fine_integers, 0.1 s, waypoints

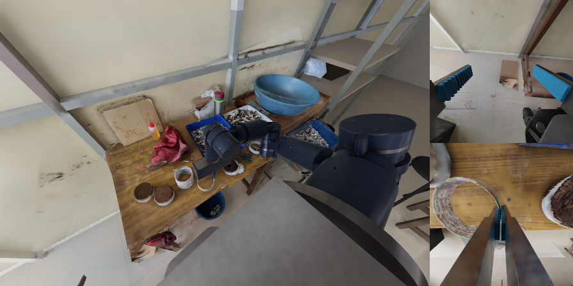R 384 -241 46, 0 0 -100, -13 -99 0, 2. L 414 424 -108, 72 -1 -69, 0 -100 1, 92. Base. Head -38 50. Camera 139 -50 656, 51 -41 -76, -62 -78 1
38399,-24132,4643,-31337,2117,38,209,41437,42366,-10810,28803,67,12258,9162,0,0,0,-6637,8706

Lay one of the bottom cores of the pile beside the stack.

38477,-24147,2582,-31332,2141,55,0,41402,42372,-10851,28800,134,12310,9160,0,0,0,-6592,8684
